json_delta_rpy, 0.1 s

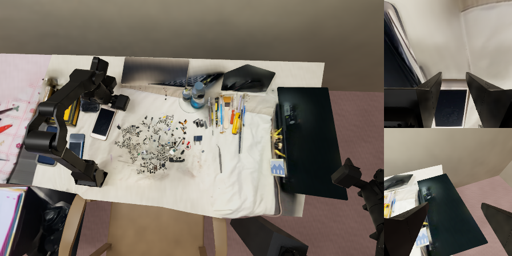R 355 -397 281, 77 0 -64, -1 -100 -1, 86. L 299 481 14, -4 -1 -100, 9 -100 1, 39. Camera 160 52 912, 19 7 -98, 37 -93 0

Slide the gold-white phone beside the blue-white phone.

{"left": {"position": {"x": -3.6, "y": -0.7, "z": 0.6}, "grip": 0.46}}
